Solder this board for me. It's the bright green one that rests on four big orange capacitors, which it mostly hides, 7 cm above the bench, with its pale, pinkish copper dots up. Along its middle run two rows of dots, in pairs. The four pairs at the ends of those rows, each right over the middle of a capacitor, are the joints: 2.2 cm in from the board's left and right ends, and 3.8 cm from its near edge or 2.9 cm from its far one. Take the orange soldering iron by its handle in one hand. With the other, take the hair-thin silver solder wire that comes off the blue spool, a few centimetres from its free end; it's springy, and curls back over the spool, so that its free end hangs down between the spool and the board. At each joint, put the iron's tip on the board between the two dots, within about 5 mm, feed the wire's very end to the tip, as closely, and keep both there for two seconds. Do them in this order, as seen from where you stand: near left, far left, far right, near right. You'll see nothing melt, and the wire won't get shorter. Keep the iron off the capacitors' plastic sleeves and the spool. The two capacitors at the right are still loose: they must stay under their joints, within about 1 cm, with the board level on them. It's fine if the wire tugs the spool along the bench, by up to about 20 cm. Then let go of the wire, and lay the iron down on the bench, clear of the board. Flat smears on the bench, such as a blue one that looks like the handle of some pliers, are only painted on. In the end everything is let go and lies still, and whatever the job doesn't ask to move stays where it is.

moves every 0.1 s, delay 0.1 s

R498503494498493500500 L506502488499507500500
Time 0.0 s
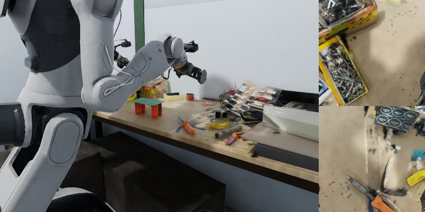C516 R546541508549557566580500440121e466535413 L464537596565559547557503418121e367531520

R496506487496486501500 L512504477498514499500
R499509479494485500500 L513506473498517500500
R500509479494485500500 L513506473498517500500
R499509480494484501500 L513506473498516500500
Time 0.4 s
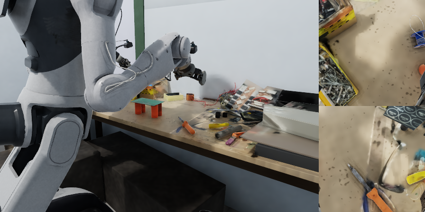C516 R543543503532562572592499460121e471533407 L470539586575560529536500407121e365531522

R500509480495484500500 L514505474498516500500
R500509480495485500500 L514505473498517499500
R499509480494485500500 L514505474499517499500
R499508481494484500500e526481475 L514506474499517500500
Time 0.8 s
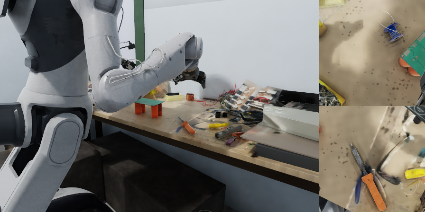C516 R541546496513566574599498484121e478529399 L475541574580559508512497401121e365530526

R500508481494484500500e529477473 L514505473498517500500
R502506486496491500500 L508503485499509500500
R501506489496493500500 L507503487499508500500
R497506489497490500500 L509503483499511500500
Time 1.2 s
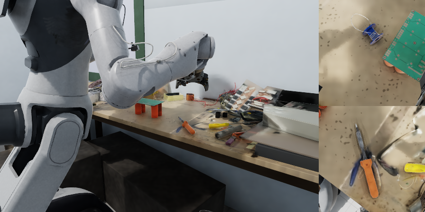C516 R541548491501570571600498500121e486523392 L479542567581559494496495400121e366530530

R499506488497490500500e520478482 L509503484499510500500
R501503493498495500500e517480483 L505502491499505500500
R500505492496495500500 L503502492500505500500
R498504494497494500500 L504502491500506500500
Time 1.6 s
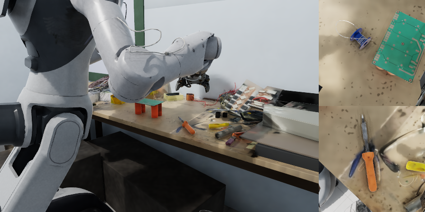C516 R539550488492572569599499512121e492517387 L482543561579558483484494402121e368530533

R500503494498495500500 L504502492499505500500
R500502495499496500500e511485491 L503502493499504500500
R500502495499497500500e512482489 L503502493500504500500e498497511
R500504493497496500500 L503502493500504500500e497496513
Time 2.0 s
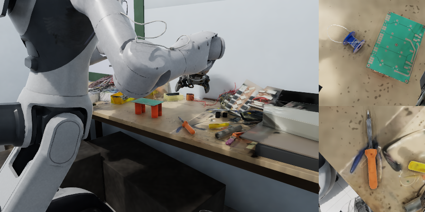C516 R539550487488573567598499518121e495513385 L484543558579558477477493403121e368529535

R499504495498496500500 L503502494500504500500
R500502496499497500500 L503501495500504500500
R500501498e507489495 L502500497
Re507490495
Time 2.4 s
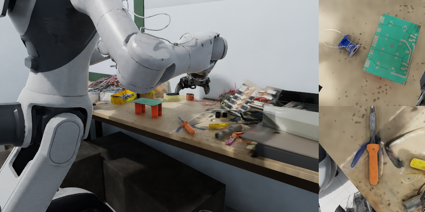C516 R539551485485574566598500522121e497510383 L485544556578557474473493404121e368528538

R501502498
hold
hold
hold
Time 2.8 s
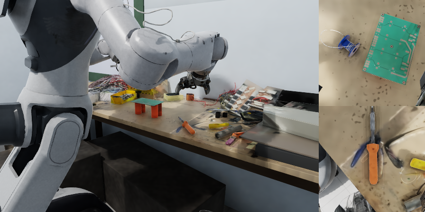C516 R539551485485574565597500522121e499508382 L485544556577558474473493404121e369528539

hold
R500507499498500500460 L502506502504507500460
R500513498497500499460 L505512504508514501460
R500516497496500499460 L507514507509515501460
R499516498496500500460e507492498 L507513507509515500460e507484536
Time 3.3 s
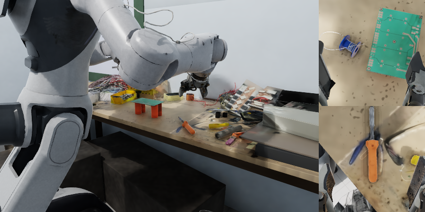C516 R539555484486577563597499522084e499508383 L486547556573560468460500408083e371526543

R500516498496500500471e509489497 L507514507509515501460e506482537
R501517496496499499486 L505516508511516502468
R500516497496499499500 L507513506510516501484
R499516498497500499500e505496501 L507513506510516500494e507459551
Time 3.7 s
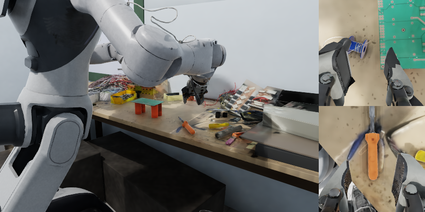C516 R539562483487581558597500523050e501506383 L489553558563566459438512423032e375517559

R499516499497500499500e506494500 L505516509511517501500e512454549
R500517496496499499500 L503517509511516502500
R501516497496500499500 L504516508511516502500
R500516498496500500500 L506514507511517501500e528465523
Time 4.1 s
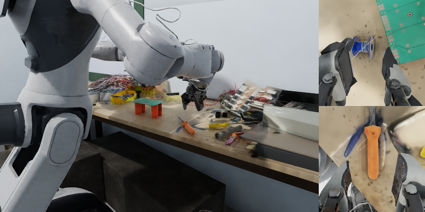C516 R540569482488584553597499523050e503505384 L491560560553572455421521442031e382503574

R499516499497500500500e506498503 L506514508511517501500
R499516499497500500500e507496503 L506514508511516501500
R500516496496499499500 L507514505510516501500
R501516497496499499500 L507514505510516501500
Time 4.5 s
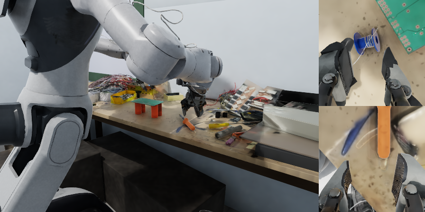C516 R540576480489587549597500523050e504506385 L493566563541580455410527467031e393493579

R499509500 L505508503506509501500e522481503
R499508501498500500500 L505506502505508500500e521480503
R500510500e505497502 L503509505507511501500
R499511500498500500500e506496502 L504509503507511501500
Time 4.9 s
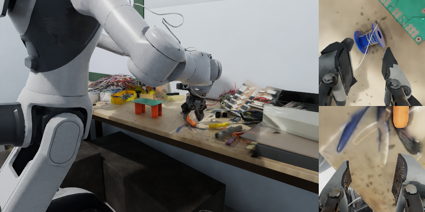C516 R540579480489588546597500524050e504507387 L494569564535583457406529481031e400487580

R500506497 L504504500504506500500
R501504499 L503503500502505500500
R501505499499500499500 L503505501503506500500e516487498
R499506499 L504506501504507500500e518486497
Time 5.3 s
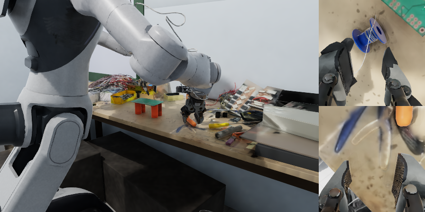C516 R540582479490589544597499524050e506506387 L496572565530586458405530492031e407484578

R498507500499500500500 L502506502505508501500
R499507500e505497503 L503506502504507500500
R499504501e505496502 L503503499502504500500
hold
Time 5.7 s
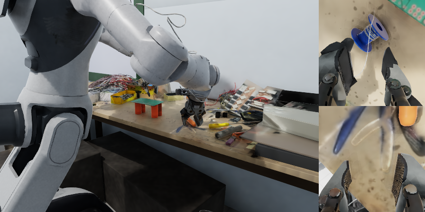C516 R540585479490590543597500524050e506506388 L496574567526588461404529502031e412481577

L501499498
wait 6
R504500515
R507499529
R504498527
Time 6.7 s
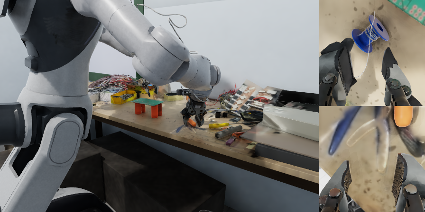C516 R542585484490590542597500523050e507508391 L497573566526588461404529503031e413481577

R504498526
R505499525
R504498528500500500500
R502499517e507501514
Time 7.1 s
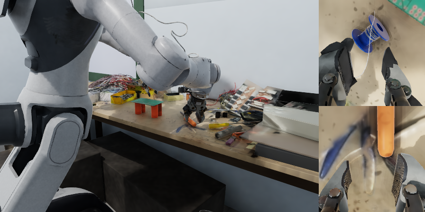C516 R544585492490590542597500523050e509512399 L497573566526588461404529503031e413481577

R501499514e507498510
R503499511
R503499513
R500500512
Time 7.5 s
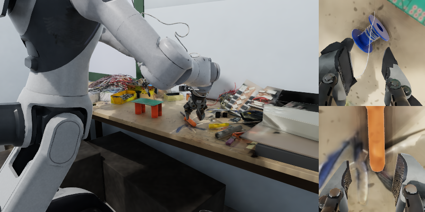C516 R545584498491590542597499523050e511513404 L497573566526588461404529503031e413481577

R500500510
R500500508
R500500508
R500500508e505497506
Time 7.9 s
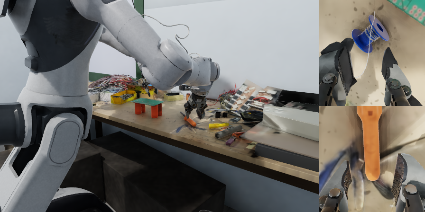C516 R546584501490590542597500523050e512513407 L497573566526588461404529503031e413481577

R500500508e506496505
R501499504
hold
hold
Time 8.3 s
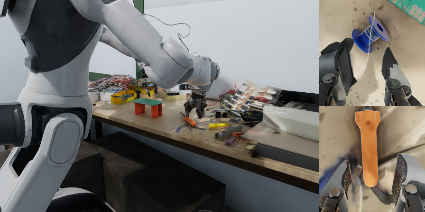C516 R546584503490590542597500523050e513513409 L497573566526588461404529503031e413481577

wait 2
R499503500 L500502499
R498505501 L501505498
R497506501500499501500 L501506498
R495507503 L500506498
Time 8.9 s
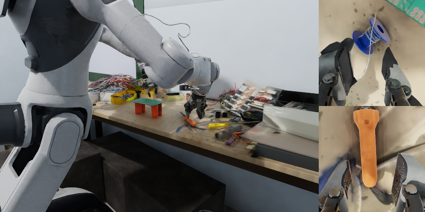C516 R546585503490590542597500523050e513513409 L497574565526588461404529503031e413482576

R496507503500498500500 L500506498
R496506504 L501506498
R497506504e504497503 L501506498e505496499
R497506504e504497503 L501506498e505495499
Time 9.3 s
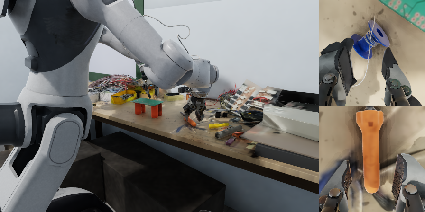C516 R544588504489590542597500525050e513514410 L498576564526588460404529502031e414483575

R499505502 L500506501
R500505502 L501505500
R498506504 L502506499
R497506505 L501506498
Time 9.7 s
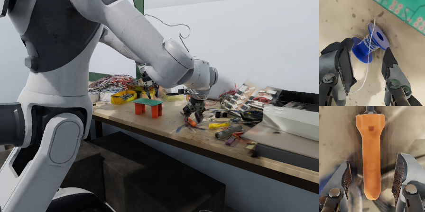C516 R545590504490590542597500525050e513513411 L498578563526588461404529503031e416482575

R497505505 L501506498
R498504505 L501506499
R498502503e503497502 L500504500
R498501502e504496501 L499502500e501496501
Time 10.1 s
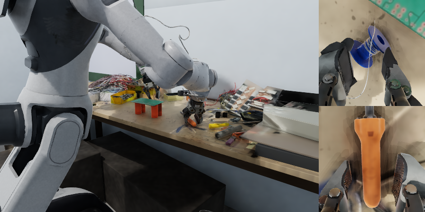C516 R544592505489590542597500525050e513514413 L499580563525588461404529503031e417483574

Le501496501
hold
hold
hold
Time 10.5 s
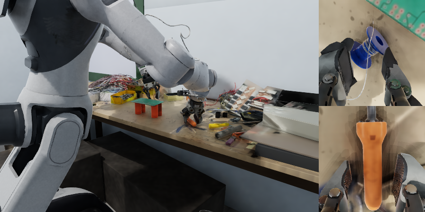C516 R544592506489590542597500525050e514513413 L498580563525588461404529503031e417482574

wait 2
R500500500500500500460 L501500500500500499470
R500500500500499500460 L500500500500500499470
R499500500500499500463 L499500500500499500483
R499500500500500500481
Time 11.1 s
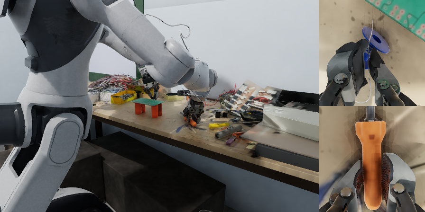C516 R544592506489590542597500526020e514513413 L498580563526588461404529503000e417482574

R499500500500500500481
R499500500500500500481
hold
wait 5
R496478500496499499490 L500485501499498500500
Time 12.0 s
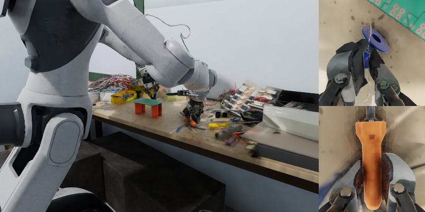C516 R544592506489590542597500526020e515512413 L498580563526588461404529502000e416481575

R493455501492498498490 L499469501497496500500
R495439508494497496490 L501459502497496498500
R497437508494497496490 L501460502497496498500
R488446507494497496490 L497463500496495499500
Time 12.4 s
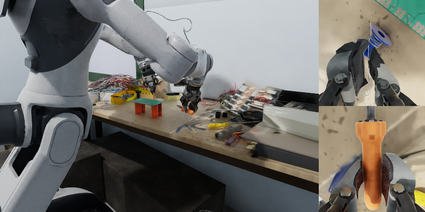C516 R539573505490595529596502528020e518509413 L497567563529586459405529495000e410476579

R481453509494498496490 L494465500496494498500e481478513
R471473508495497497490e511487508 L487481497495493498500e477484512
R466487510497497498490e509489507 L479498497495492499500
R474495503497498498490 L480506496496494500500
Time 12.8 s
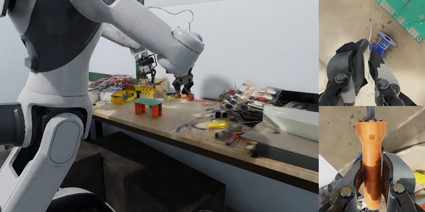C516 R529562507493598520595500530020e521505417 L493559562536582456407531482000e401471584

R474495504498498498490 L480506494495494500500
R468495506497498498490 L480504492494493499500
R470496507e508490511 L481506495495494500500e482497504
R471495507498498499490e509489512 L482506494495494499500e482496503
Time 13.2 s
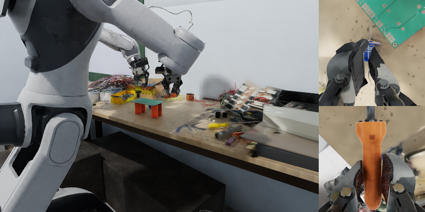C516 R517561508494599516595501532020e522504420 L486561559541579454409530471000e391472586

R471495505497499498490 L478506494495493499500
R473495506498498499490 L479507495495494500500
R472495506498497499490e509485519 L480507494495494500500
R472495506497498498490 L481506494495493500500
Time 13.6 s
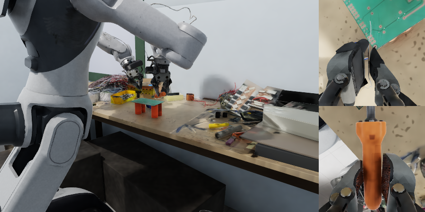C516 R506560508495599510595501532020e525500425 L479562557547574453413530461000e383472587

R474495507498497498490 L480507493495494500500
R485496506 L488504496497496500500
R488497504499499499490e506486513 L490504497498497501500
R486497504e506484515 L491503497498497500500
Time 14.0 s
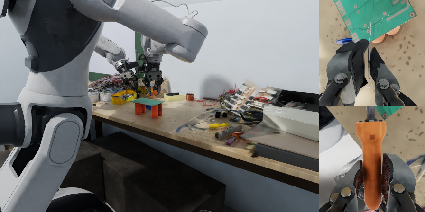C516 R498560509496600507594501534020e527497431 L473564556550572452416528454000e377473587

R487496505500498498490 L490504496498497500500
R490496505 L491504497498498500500
R491497504500499499490 L493503497498498500500
R492498503e505483512 L494502498
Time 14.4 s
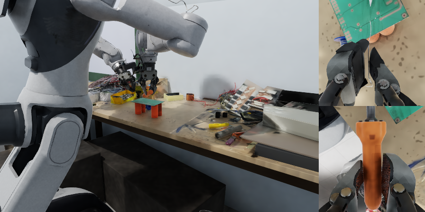C516 R493559510498600506594500534020e528492436 L470565555553570452418527449000e373474587

R492498503500499500490e507478513 L495502498499499500500
R497496504 L495502499499498500500
R495497505500499499490 L494503498
R495498504 L495503498499499500500
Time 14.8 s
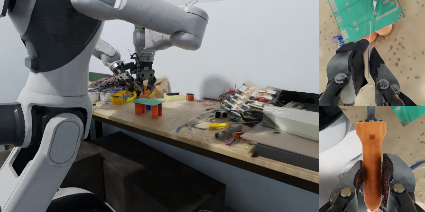C516 R490559510498600505594500535020e529488439 L469565554554570453419526447000e372474586

R498498503e503486508 L498502499
R500498502e504486506
R503498503
R501498503
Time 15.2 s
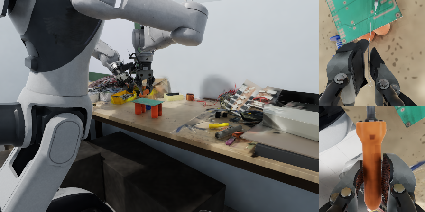C516 R490559510498600504594501535020e530485440 L468565554554569453420526447000e371474586

R500498503
R500499502
hold
hold
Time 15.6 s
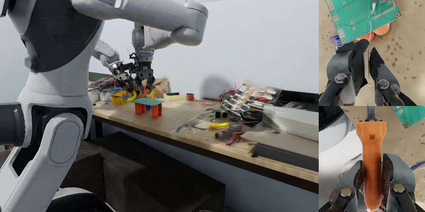C516 R490558510498600505594500535020e530485441 L468566554554569452420526447000e371474586

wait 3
R502503499 L501504499
R503506499 L502507498
R504507498e503489503 L501508497
R504507498e503484504 L501507498
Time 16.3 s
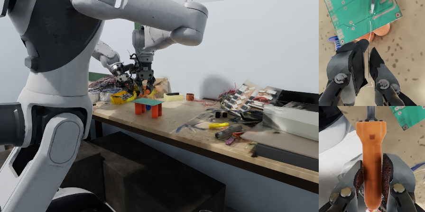C516 R490560510497600505593501536020e530484441 L469568553554569452420526447000e372475586

R506504499 L501505498
R502503500 L501503498
R500503500 L501502498
R500502500e501488506 L501502499
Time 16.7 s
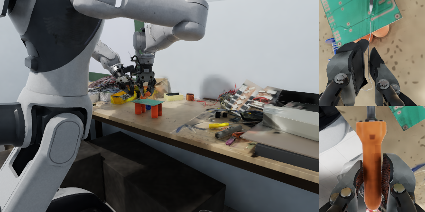C516 R491562510498600505593500536020e531481442 L469569552554569452420526447000e373476586

R500502499e502485507 L501502499
R503501500 L502503498
R501502500 L502503498
L501502498
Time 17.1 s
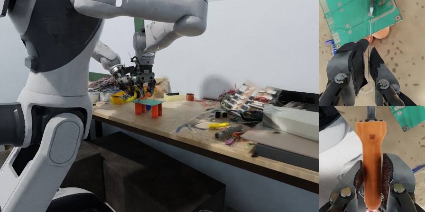C516 R491562510498600505593500536020e531477443 L470570552554569452419526447000e374476586

Re500494504
Re500493504
hold
hold
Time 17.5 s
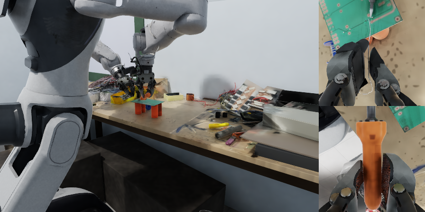C516 R491563510498600505593500536020e531476444 L470570552554569452419526447000e374477586

hold
hold
hold
hold
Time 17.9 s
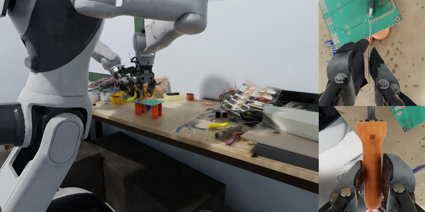C516 R491563510498600505593500535020e531476444 L470570552554569452420526447000e374477586

hold
hold
hold
hold
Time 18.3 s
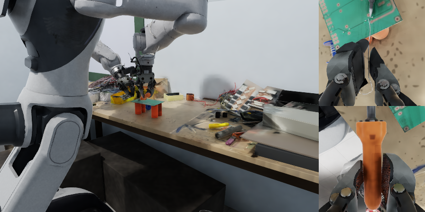C516 R491563510498600505593500536020e531476444 L470570552554569452420526447000e374477586

hold
hold
hold
hold
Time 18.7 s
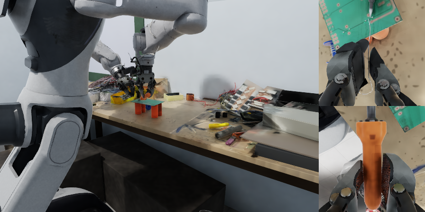C516 R491563510498600505593500536020e531476444 L470570552554569452419526447000e374477586

hold
hold
hold
hold
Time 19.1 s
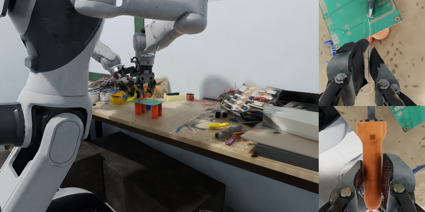C516 R491563510498600505593500535020e531476444 L470570551554569452419526447000e374477586

hold
hold
hold
hold
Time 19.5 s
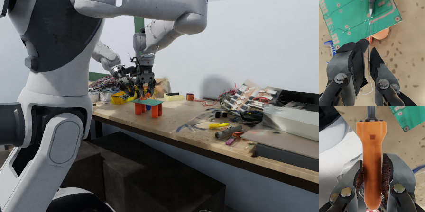C516 R491563510498600505593500535020e531476444 L470570551554569452419526447000e374477586

hold
hold
hold
R503495503 L498495506
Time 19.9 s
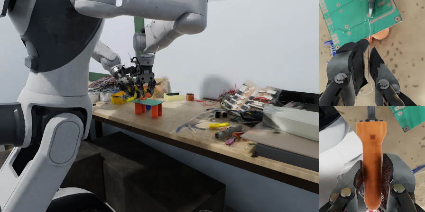C516 R491563510498600505593500535020e531476444 L470570551554569452419526447000e374476586

R505490507 L496490512
R508492512 L502491518
R509496514 L508495517
R506499509e499491509 L507498512
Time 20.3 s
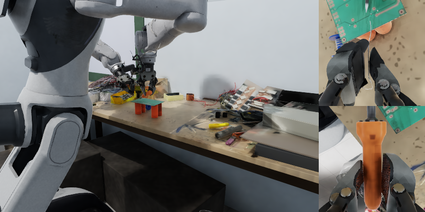C516 R494561514498600505594500535020e531474446 L470568556554569452419526447000e374475586

R505501508e499490509 L507500508
R506502508 L507501507
R505503507 L507501507
R503502506 L506501506
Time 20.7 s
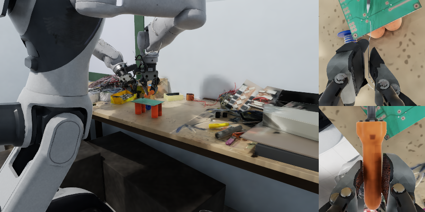C516 R496561517498600505594500535020e531472448 L473568559554569452420526447000e376476586

R502503503 L504501503
R500504500 L502501500
R499504499 L501502499
R499503499e499495504 L501502499
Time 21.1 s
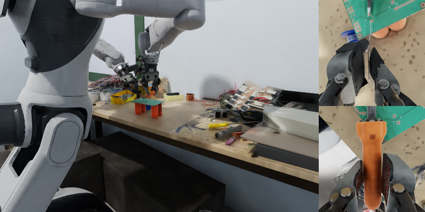C516 R496562518498600505594500535020e530472449 L474568559554569452419526447000e378476586

R500503500e499494504 L501502499
R502501500 L501502499
R501501500 L501502500
R500502500 L501502500
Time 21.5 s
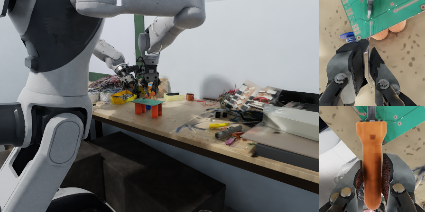C516 R496563518498600505594500535020e530471450 L474569559554569452419526447000e378477586

hold
hold
hold
hold
hold
